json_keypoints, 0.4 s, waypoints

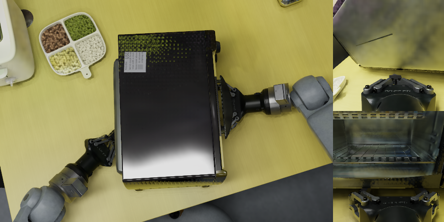R 405 -40 5, -11 94 -32, 99 11 -1, 102. L 347 159 10, 76 -57 -32, -65 -61 -45, 0. Camera 148 35 1146, 21 1 -98, 6 -100 0
{"right": {"points": [417.6, -153.5, 43.0, 344.5, -46.8, 6.0, 465.5, -33.8, 4.4]}, "left": {"points": [256.0, 227.1, 48.8, 340.7, 153.2, 5.7, 353.7, 165.5, 14.8]}}

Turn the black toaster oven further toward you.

{"right": {"points": [421.1, -145.4, 55.6, 347.4, -38.5, 20.5, 468.1, -24.7, 19.6]}, "left": {"points": [259.1, 222.5, 60.1, 344.6, 147.9, 19.7, 357.3, 160.3, 28.8]}}
